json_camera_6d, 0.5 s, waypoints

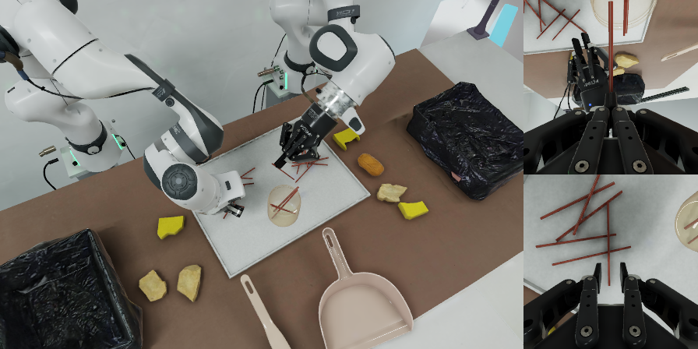R -96 89 1014, 17 21 96, 88 40 -25, 27. L 44 -27 870, -64 71 29, 50 68 -54, 2. Camera 961, 0 -52 -85
{"right": {"position": [-0.096, 0.089, 1.014], "rotation": [0.441, -0.890, 0.115, 0.881, 0.405, -0.247], "gripper": 0.027}, "left": {"position": [0.044, -0.027, 0.870], "rotation": [0.580, 0.198, 0.790, 0.501, 0.678, -0.538], "gripper": 0.002}}

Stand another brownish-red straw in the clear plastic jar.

{"right": {"position": [-0.102, 0.095, 1.016], "rotation": [0.441, -0.886, 0.140, 0.885, 0.403, -0.234], "gripper": 0.027}, "left": {"position": [0.032, 0.018, 0.823], "rotation": [0.411, 0.178, 0.894, 0.594, 0.692, -0.411], "gripper": 0.000}}
